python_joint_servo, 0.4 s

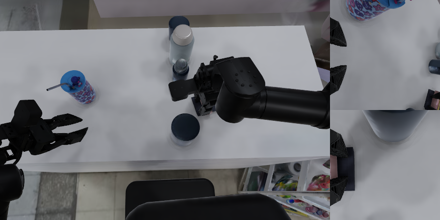R joints -71 -37 87 -117 10 66 78, 408 -105 17, 0 4 -100, 98 22 0, 32. L joints 24 38 28 -144 -4 60 -76, 333 291 76, 39 -52 -76, -79 -61 2, 33. Camera 163 30 716, 32 -1 -95, -3 -100 0
right.servo_j([-1.247, -0.653, 1.524, -2.045, 0.168, 1.158, 1.353])
right.gripper.move(0.032)
left.servo_j([0.416, 0.660, 0.487, -2.506, -0.071, 1.040, -1.323])
left.gripper.move(0.033)

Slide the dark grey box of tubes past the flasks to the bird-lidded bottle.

right.servo_j([-1.243, -0.573, 1.511, -1.980, 0.163, 1.210, 1.350])
left.servo_j([0.371, 0.720, 0.398, -2.528, -0.074, 1.080, -1.314])
left.gripper.move(0.032)
